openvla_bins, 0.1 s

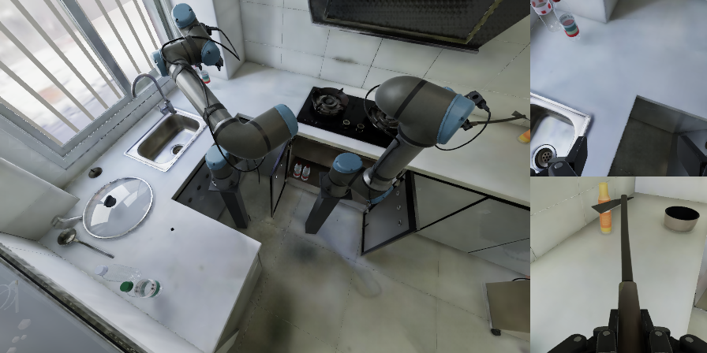R 955 -245 955, 84 24 49, 6 85 -53, 24. L -265 -524 980, 4 3 100, 100 5 -4, 87. Camera 977, -3 -52 -85

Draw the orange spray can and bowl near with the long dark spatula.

128 127 128 128 128 128 0 128 128 128 128 128 128 254
